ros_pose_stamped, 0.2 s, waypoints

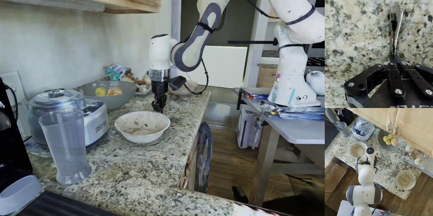R 614 112 14, 0 -1 -100, 34 94 -1, 7. Camera 588 945 384, 1 -93 -37, -100 -2 0
pose: {position: {x: 0.6136, y: 0.1118, z: 0.0139}, orientation: {x: -0.175, y: -0.985, z: 0.003, w: 0.000}}
gripper: {position: 0.0070}

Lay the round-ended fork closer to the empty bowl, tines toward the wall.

pose: {position: {x: 0.6136, y: 0.1118, z: 0.0139}, orientation: {x: -0.168, y: -0.986, z: 0.002, w: -0.002}}
gripper: {position: 0.0211}
